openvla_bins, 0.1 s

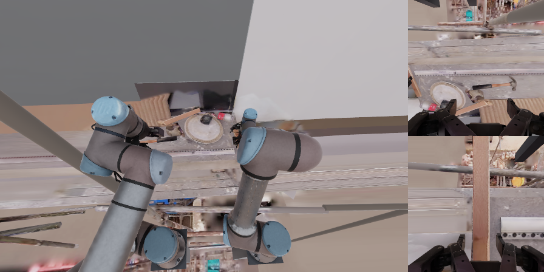R 259 69 1135, 0 62 78, -100 5 -3, 57. L -238 2 700, -1 20 98, -100 2 -1, 88. Camera 967, 0 -63 -78

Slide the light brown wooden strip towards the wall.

128 129 129 128 128 128 168 128 128 128 128 128 128 255
